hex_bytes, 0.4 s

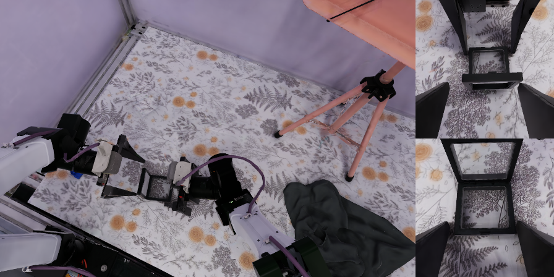R -104 741 154, -95 30 11, 12 2 99, 83. L -183 679 177, 91 39 -13, -14 1 -99, 83. Camera 760, 0 92 38, 100 0 0

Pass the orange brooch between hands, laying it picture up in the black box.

9988024607FA7D783531B8AA81970F7F45FC7E9002
